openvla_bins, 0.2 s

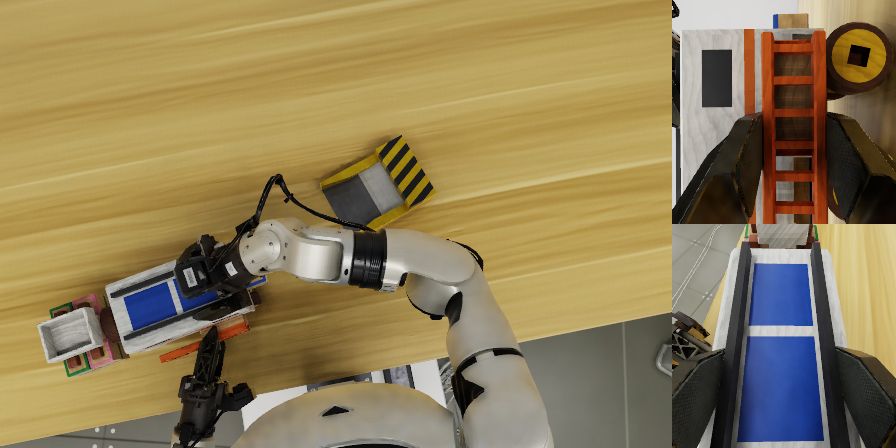R -188 85 729, -73 38 57, -36 -92 14, 64. L -172 158 805, 17 -97 19, 0 19 98, 31. Camera 894, 0 -20 -98

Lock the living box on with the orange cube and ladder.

128 128 128 128 129 129 76 127 127 128 128 128 128 0
